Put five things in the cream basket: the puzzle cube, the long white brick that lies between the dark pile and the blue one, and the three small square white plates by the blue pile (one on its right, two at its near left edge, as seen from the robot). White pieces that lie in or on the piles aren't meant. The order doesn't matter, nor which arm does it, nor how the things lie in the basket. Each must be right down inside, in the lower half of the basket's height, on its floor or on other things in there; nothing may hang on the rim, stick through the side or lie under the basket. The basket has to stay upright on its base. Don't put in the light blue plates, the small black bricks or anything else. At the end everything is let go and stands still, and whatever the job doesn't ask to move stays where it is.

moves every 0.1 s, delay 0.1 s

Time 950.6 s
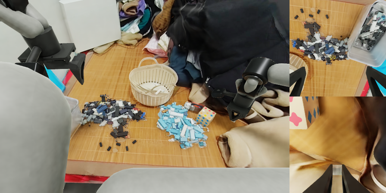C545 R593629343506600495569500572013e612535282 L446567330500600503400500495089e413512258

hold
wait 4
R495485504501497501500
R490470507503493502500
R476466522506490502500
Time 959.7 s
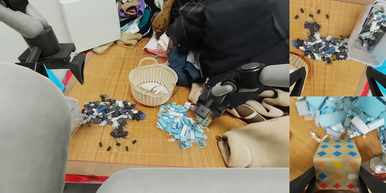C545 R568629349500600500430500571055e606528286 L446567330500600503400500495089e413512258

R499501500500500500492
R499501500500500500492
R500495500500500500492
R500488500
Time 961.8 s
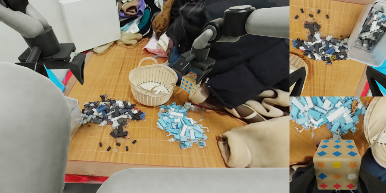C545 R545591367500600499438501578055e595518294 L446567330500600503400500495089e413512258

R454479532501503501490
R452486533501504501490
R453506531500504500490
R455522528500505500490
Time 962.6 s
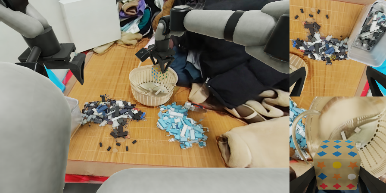C545 R517599388500600500448501585055e565529312 L446567330500600503400500495089e413512258

R494556501
R499554500
R499543499
R497533499
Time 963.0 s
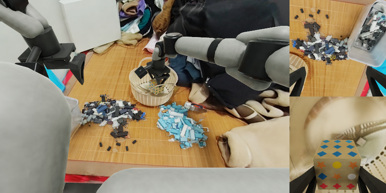C545 R516620389500600499450501587055e560540314 L446567330500600503400500495089e413512258

R496520501
R496512502
R498507501500500500517
R500507499500500500517
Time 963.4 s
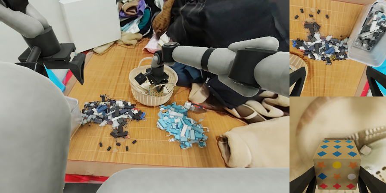C545 R515627389500600500450500587056e557544314 L446567330500600503400500495089e413512258

R500506498500500500512
hold
hold
R501501502
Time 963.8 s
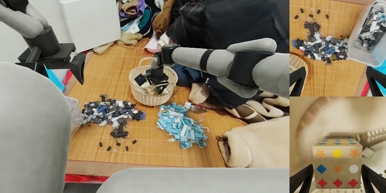C545 R515628389500600499450500587070e557544314 L446567330500600503400500495089e413512258

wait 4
R500486500
R500471500
R501454501
R502446503
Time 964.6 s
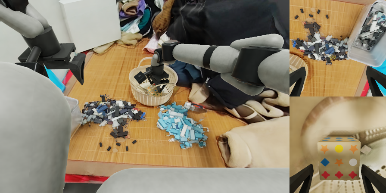C545 R514622388499600499450500586070e559541314 L446567330500600503400500495089e413512258

R503444502
R503445500
R503449488
R503452477
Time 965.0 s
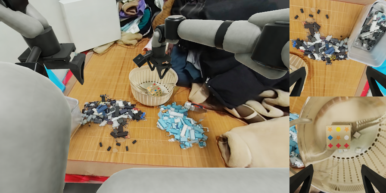C545 R514601388500600500450500586070e564530312 L446567330500600503400500495089e413512258

R505468471
R508481472
R506493483
R504498495
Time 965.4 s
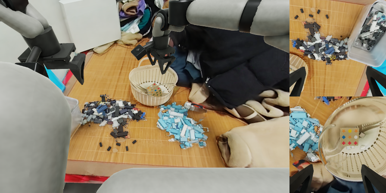C545 R515589377500600500449500586070e572521308 L446567330500600503400500495089e413512258

R502500500
hold
hold
hold
hold
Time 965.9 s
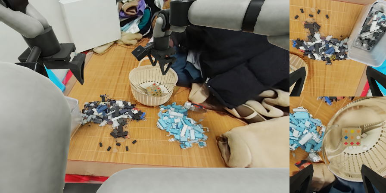C545 R515589376500600500449500586070e573520308 L446567330500600503400500495089e413512258

hold
hold
hold
hold
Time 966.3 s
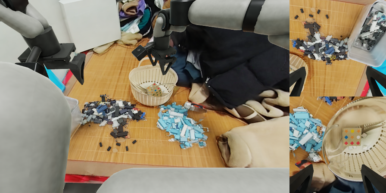C545 R515588376500600500450500586070e573520308 L446567330500600503400500495089e413512258

hold
hold
hold
hold
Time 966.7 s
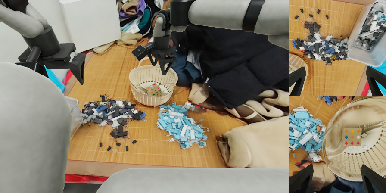C545 R515588376500600500450500586070e573520308 L446567330500600503400500495089e413512258

hold
hold
hold
hold
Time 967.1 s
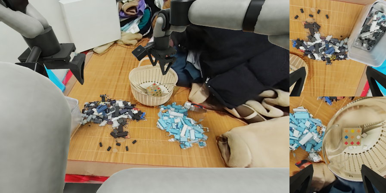C545 R515588376500600500450500586070e573520308 L446567330500600503400500495089e413512258

done
